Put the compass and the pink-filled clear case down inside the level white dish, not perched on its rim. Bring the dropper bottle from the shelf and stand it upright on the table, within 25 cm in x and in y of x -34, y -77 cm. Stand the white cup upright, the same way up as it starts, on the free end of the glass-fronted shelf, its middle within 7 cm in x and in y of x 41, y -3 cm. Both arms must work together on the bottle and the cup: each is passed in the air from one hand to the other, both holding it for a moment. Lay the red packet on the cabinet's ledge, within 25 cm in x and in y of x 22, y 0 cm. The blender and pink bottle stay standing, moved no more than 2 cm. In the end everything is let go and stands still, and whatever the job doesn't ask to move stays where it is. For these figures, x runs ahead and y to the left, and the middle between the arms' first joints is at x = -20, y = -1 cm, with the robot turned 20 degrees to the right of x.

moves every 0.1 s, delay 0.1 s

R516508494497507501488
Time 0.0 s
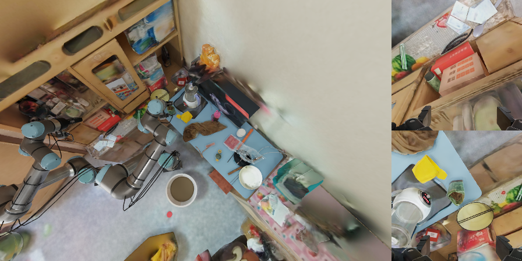C574 R443749370493588547402501482087 L292748339491588548402501480087

R531515487495514503488
R555527478490525505488
R574535470487533507490
R587542464485539508500
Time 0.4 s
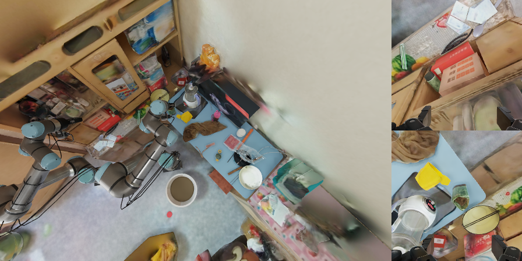C574 R450752367496590544400499493076 L292748339491588548402501480087

R595546460484542508500
R598548458484544509500
R599549457484545509500
R599550457485545509500
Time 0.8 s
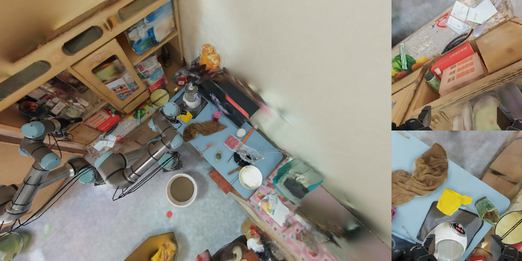C574 R472762359503595532404494527075 L292748339491588548402501480087

R599550456486545509500
R599550457487545508500
R599551456489544508500
R599551457490544508500
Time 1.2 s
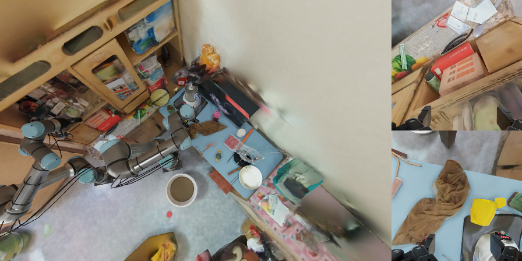C574 R496774349505598519421492561075 L292748339491588548402501480087

R598551457491544507500
R598552457492544507500
R597552457493543506500
R597551457494543505500 L500500500500500500460
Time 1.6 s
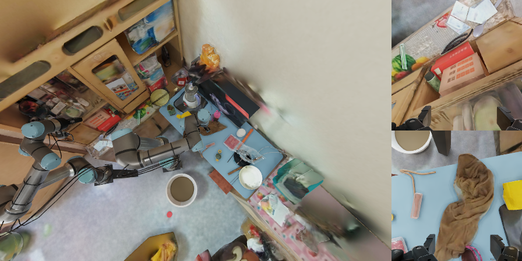C574 R520787339504599509449494586075 L292748339491588548402501480087

R597552457495543505500 L500500500500500500460
R596552458497543504500 L499489509500498500460
R596553458498543503500 L497478518501497500490
R596553458499542502500 L495464535502494501460
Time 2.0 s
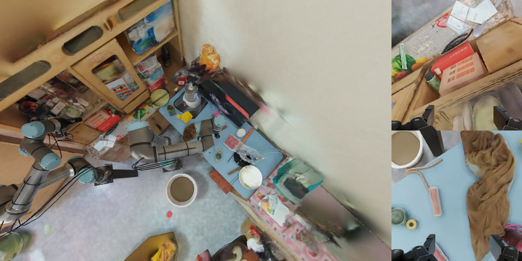C574 R543799329502600504483497599075 L292747339491588547402501480073

R595554458499542502500 L492454549503492501470
R595554458500542501500 L490458562503490502484
R595554458500542501500 L489465571504489502489
R595554458501542500500 L488481574504488502491
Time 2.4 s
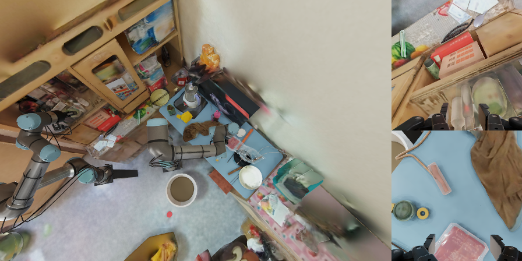C574 R566812320501600502518497598075 L290738349487587548403500474041

R594554458501541500500 L488496575504488501500
R586550462501538500500 L489508568504490501500
R577545466501534500500 L490515561503491501500
R555533476501524500500 L492514543502494501500
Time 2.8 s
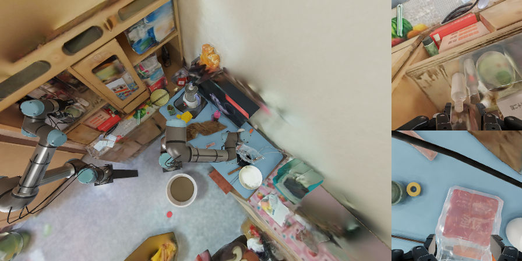C574 R588824310502600502550497586075 L288736367481585550406500465036

R536521484501516499500 L494510528501496500500
R520512491500509499500 L496505515
R511506495500504499500 L498502508
R505503498 L499500504
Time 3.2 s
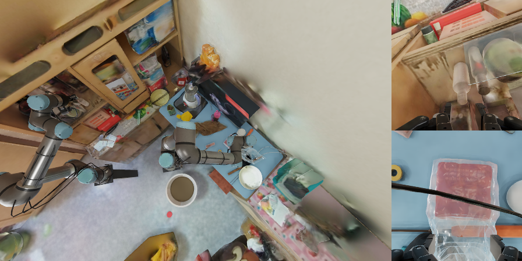C574 R599830306503600503564496577075 L286738375479584550408500461035

R503501498 L500500502
hold
hold
hold
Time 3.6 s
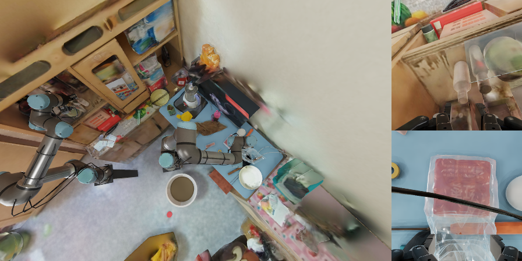C574 R600831305503600503564496576075 L286739376479584550408500461035

hold
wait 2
R499500501500500501495 L500500500
R500501501500500501495 L499501501
R500502501500500501495 L499502501
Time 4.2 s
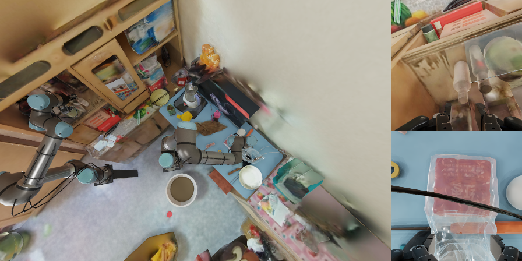C574 R600831305503600502564496576075 L286739376479584550408500461035

R500503501 L499502502
R500504501 L498503502
R500504501 L498504503
R500504501 L498505503
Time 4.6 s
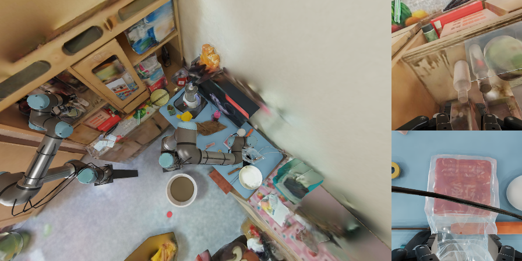C574 R600831305502600502564497576070 L286738376479584550408501461035

R501504500 L498505503
R501504500 L498505503
R500505500500501500500 L499505503
R500505500 L499505503
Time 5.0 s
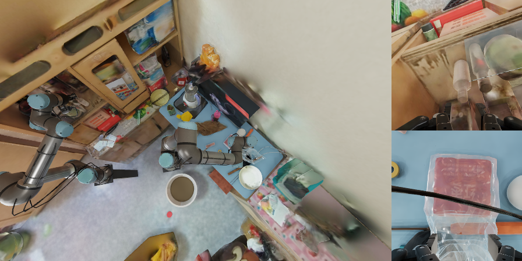C574 R600832305502600502564497576070 L285739377479584550408501461035

R500505500 L499505503
R500505500 L498505503
R500505500 L498505503
R500505500 L498505503
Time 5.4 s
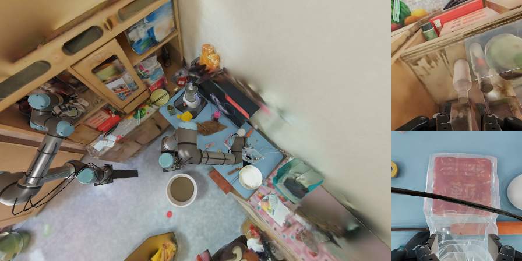C574 R600833305503600502565496576070 L285740378479584550408501461035

R500505500 L498506503
R500505500 L498506503
R500505500 L498506502
R500505500 L498505502500500501500
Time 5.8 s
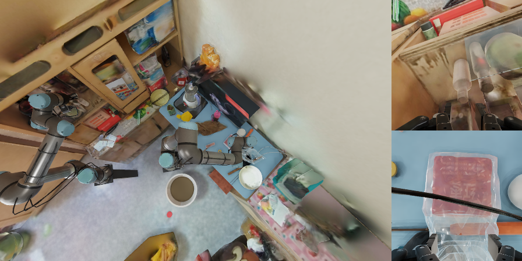C574 R600834305503600502565496576070 L285741378479584550408501461035

R500504500 L499504502
R500504500 L499504502
R500504500 L499504502
R500504500 L499505502
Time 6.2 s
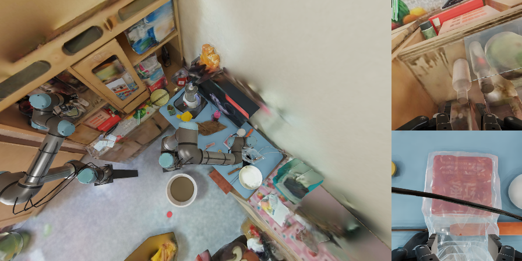C574 R601834305503600502565496576070 L285741379479584550408500461035

R500504500 L499505502
R500504500501501500500 L499506503
R500504500 L498506503
R500503500 L498506503
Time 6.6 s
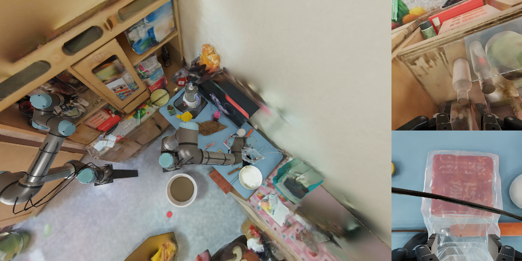C574 R601835305503600502565496576070 L284742379479584550408500461035

R500503500 L498505503
R500502500 L498505502
R500502500 L499505502
R500502500 L499506502
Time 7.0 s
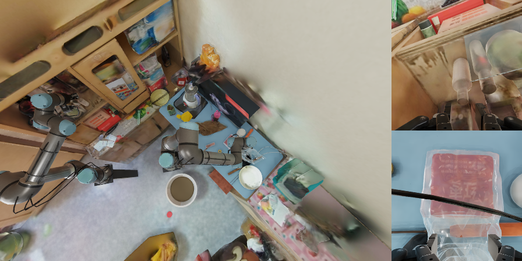C574 R601836305503600503566496575070 L284743380479584550408500461035

R500502500 L499506502
R501502501 L499506502
R501502501 L498506502
R501502501 L498505502
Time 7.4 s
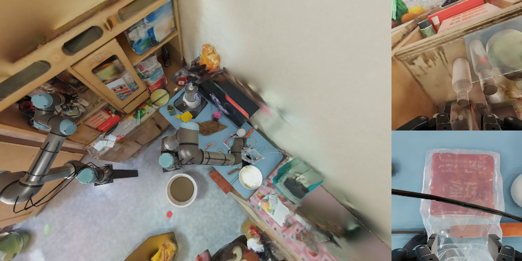C574 R601837305503600503566496575070 L284744380479584550408500461035

R500502501 L498505502
R500502501 L499506502
R500502501 L499506502
R500503501 L499506502
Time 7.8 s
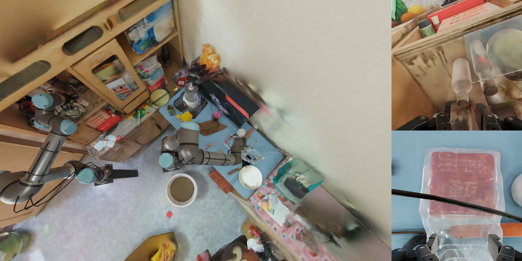C574 R601838305503600503566496575070 L284744381479584550408500461035

R500503501 L499506502
R500503500 L499506502
R500503500 L499506501
R500502501 L499506501
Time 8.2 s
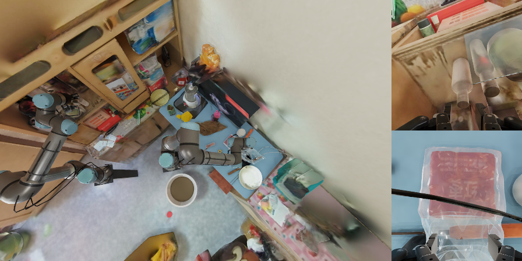C574 R601839305503600503566496575070 L283745381479584550408500461035

R500502501 L499506501
L499505501
R500502501 L499506501
L499506501
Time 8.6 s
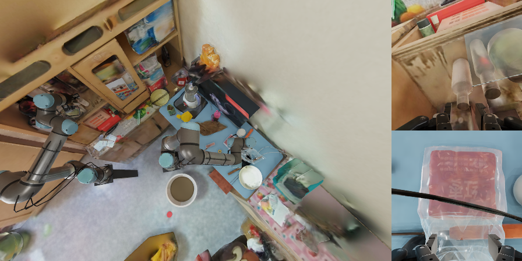C574 R601839305503600503566496575070 L283746381479584550408500461035

R500502501 L499506501
R500502500 L499506501
R500502500 L499506501
R500502500 L499506501
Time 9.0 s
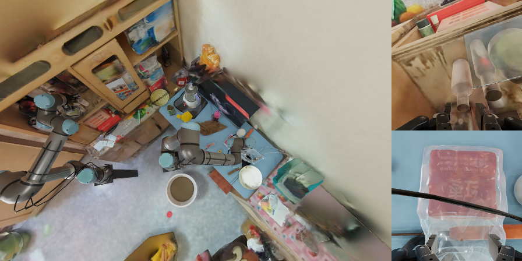C574 R601840305503600503566496575070 L283747381479584550408500461035

R500502501 L499506501
R500502501 L500506501
R500502501 L500506501
R500502501 L500506501
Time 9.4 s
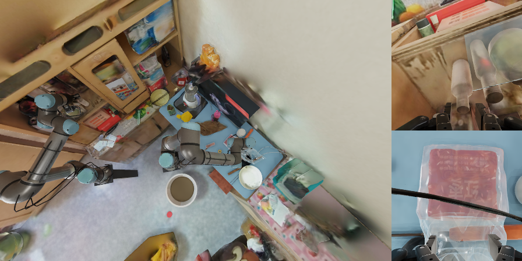C574 R601841305503600503566496575070 L283748382479584550408500461035

R500502501 L499506501
R500503501 L499506501
R500503501 L499506501
R500503501 L499506502
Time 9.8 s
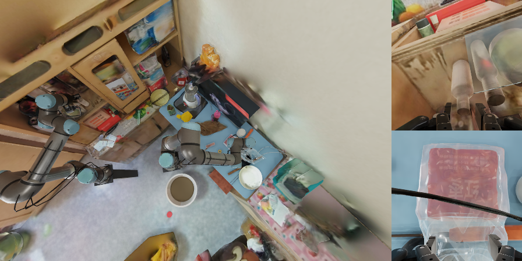C574 R601841305503600503566496575070 L283749382479584550408500461035

R500502501 L499506502
R500502501 L499506501
R500502501 L499505501
R500503501 L500504500
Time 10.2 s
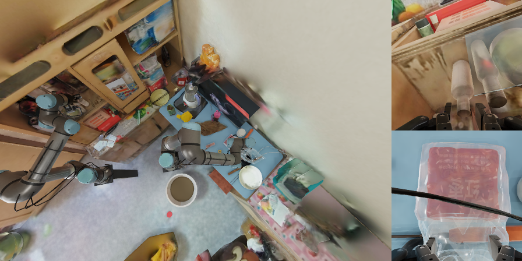C574 R601842305503600503566496575070 L283750382479584550408500461035

R500503501 L500503500
R500503501 L500503500
R500503501 L500503500
R500503501 L500502500
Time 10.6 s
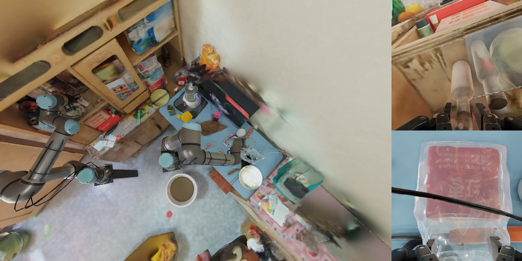C574 R601843305503600503566496575070 L283750382479584550408500461035

R500503501
R500503501
R500503501
R500502501
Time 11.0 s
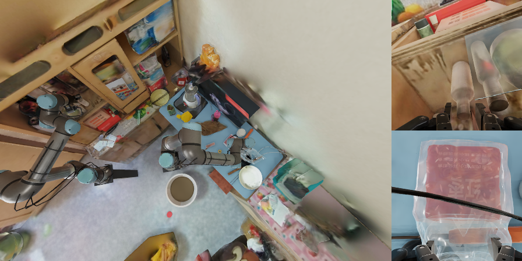C574 R601844305503600503566496575070 L283751382479584550408500461035

R500502501
R500503501
R500503501
R500503501
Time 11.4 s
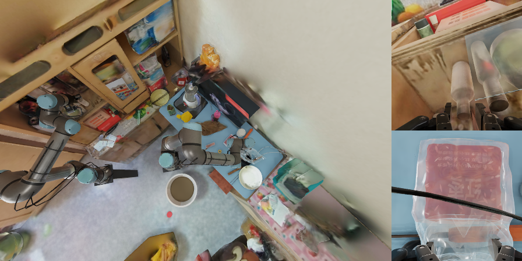C574 R601845305503600503566496575070 L283751382479584550408500461035

R500503501
R500503501
R500503501
R500503501
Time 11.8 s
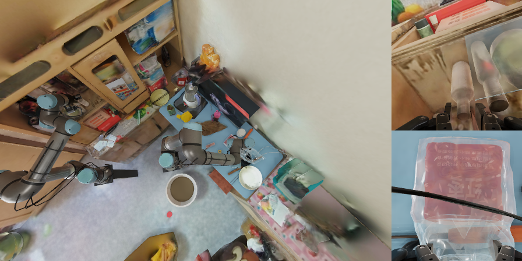C574 R601846305503600503566496575070 L283751382479584550408500461035

R500500500
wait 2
R499498500
R499497500
R499496500
R499495500
R499494500
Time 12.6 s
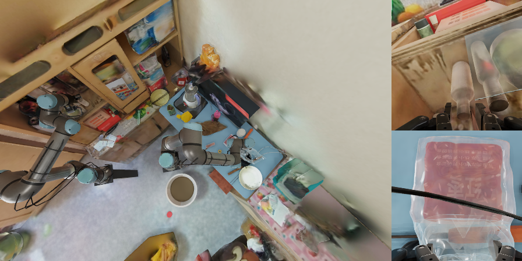C574 R601846305503600503566496575070 L283751382479584550408500461035

R500495500
R501494500500500499460 L500500500500500500464
R501493500500500499460 L500500500500500500464
R501493500500500499460 L500500500500500500464
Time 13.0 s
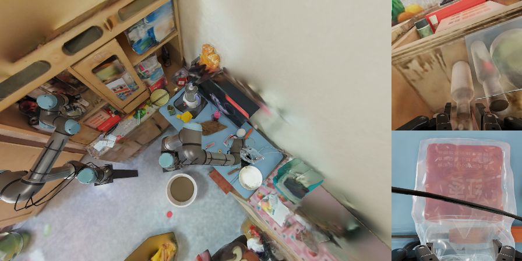C574 R601845305502600503566496575070 L283751382479584550408500461035

R501493500
R501494500500500500460 L500500500500500500471
R500494500500500500460 L500500500500500500481
R501494500500500500461 L500500500500500500481
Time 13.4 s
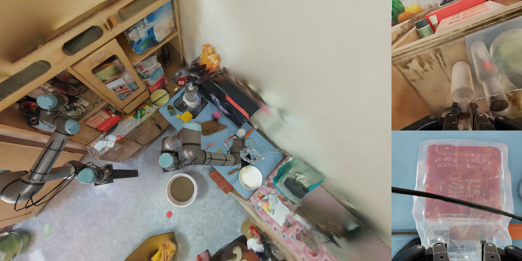C574 R601844305503600503566496575039 L283751382479584550408500461018

R501495500500500500461 L500500500500500500481
R501496500500500500461
R501497500
R501497500
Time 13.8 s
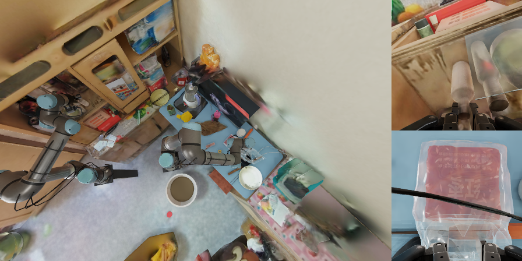C574 R601843305502600503566496575039 L283751382479584550408500461018

R500498500
R500498500
hold
hold
hold
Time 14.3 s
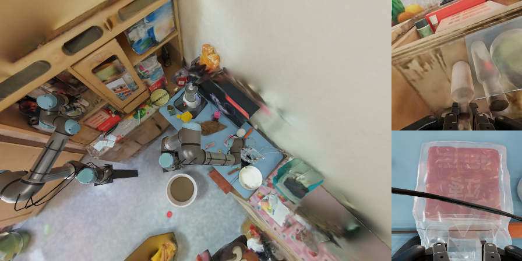C574 R601843305503600503566496575039 L283751382479584550408500461018

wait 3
R497484503 L503489502
R493468506 L507478504
R490448510 L520473494500503500490
R487433513 L534472484500505500490
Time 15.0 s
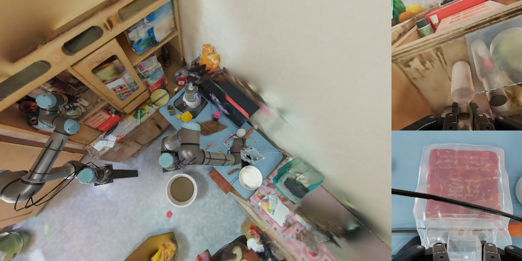C574 R600840305503600503566496575039 L283748382479584550408500461018

R485422514 L546478470500507500490
R485416514 L554482460500509500490
R471418515500498500490 L554487446500515500490
R457422516499496500490 L551492436500520500490
